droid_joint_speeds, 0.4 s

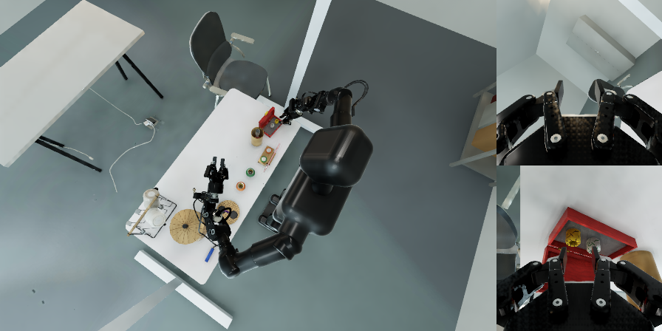R joints 45 -61 -18 62 -91 -12 23, 331 -462 69, 53 23 -81, -40 92 0, 38. L joints -38 35 -33 -78 -11 -42 -3, 434 68 377, 43 -88 20, -47 -41 -78, 48. Camera 147 261 1297, 16 -25 -95, -85 -53 0

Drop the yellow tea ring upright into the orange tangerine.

[-0.05, 0.03, 0.02, -0.12, 0.06, -0.02, 0.07, 0.57, 0.01, -0.01, -0.01, 0.01, 0.00, 0.00, 0.01, 0.45]
